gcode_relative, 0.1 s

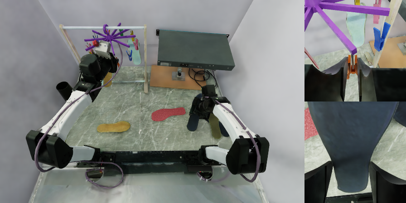R 240 -283 101, 36 0 -93, -34 -93 -13, 58. L 440 180 357, 95 -31 -5, -31 -95 1, 14. Camera -123 6 856, 52 -3 -85, -2 -100 2

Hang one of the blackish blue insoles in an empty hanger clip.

T1 G91 G1 X3.1 Y12.3 Z3.2 A0.2 B-2.1 C1.8 S17.4
T2 G91 G1 X-0.8 Y1.1 Z0.7 A-0.1 B0.0 C-0.5 S0.0
